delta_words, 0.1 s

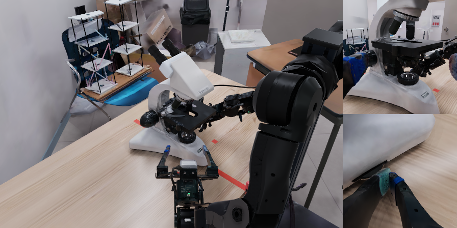R 70 747 911, -73 63 26, 31 -4 95, 0. L 42 580 603, 0 -36 93, 100 -1 0, 92. Camera 768, 0 61 79, 100 0 0

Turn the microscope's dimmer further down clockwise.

R left 4 down 1 near 17 tipnear 1 ccw 1 tipleft 1 L left 6 near 4 cw 1 open 3
